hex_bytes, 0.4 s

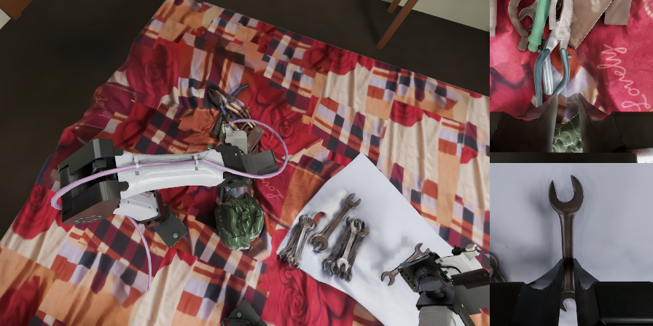R 465 705 -89, 45 84 30, 55 0 -84, 12. L -23 696 170, -3 92 39, 100 0 6, 26. Camera 756, 0 95 30, 100 0 0

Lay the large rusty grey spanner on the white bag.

75B7E08E77FE7DB809FFF8027FA800800800800B49
